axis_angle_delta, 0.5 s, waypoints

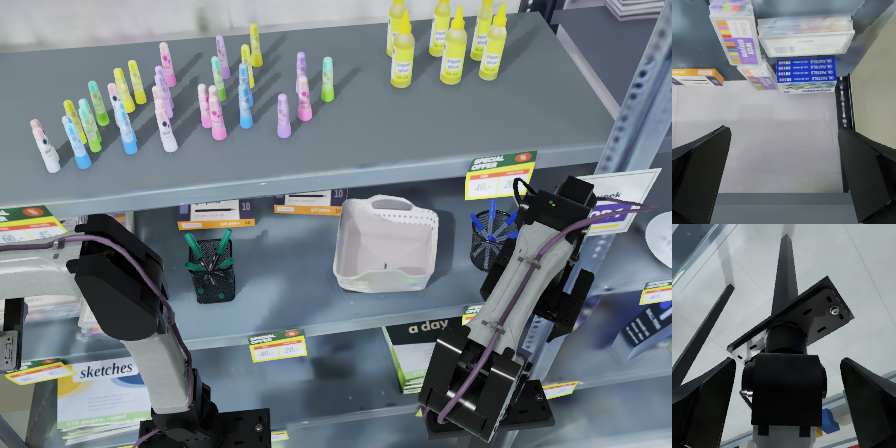R 62 -280 165, 20 -14 -97, -62 -79 -1, 87. L 112 506 232, 46 0 -89, 2 100 1, 87. Camera -493 76 997, 69 -8 -72, -11 -99 0

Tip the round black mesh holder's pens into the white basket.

right position: 8.3 0.2 -7.2; rotation: -0.47 -0.61 0.64 33.5
